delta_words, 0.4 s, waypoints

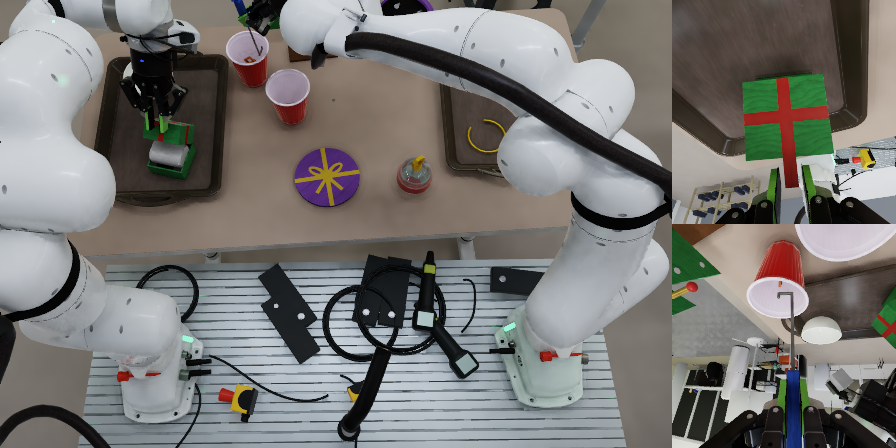R -187 854 797, -68 68 26, -29 7 -95, 14. L -378 960 616, -13 85 -52, 97 1 -23, 24. Camera 1105, -1 93 38, 100 1 0

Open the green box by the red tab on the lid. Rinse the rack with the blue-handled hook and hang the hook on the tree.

R left 24 down 6 away 14 tipnear 2 cw 4 tipleft 6 close 14 L left 5 down 9 near 20 tipaway 25 tipright 6 close 1
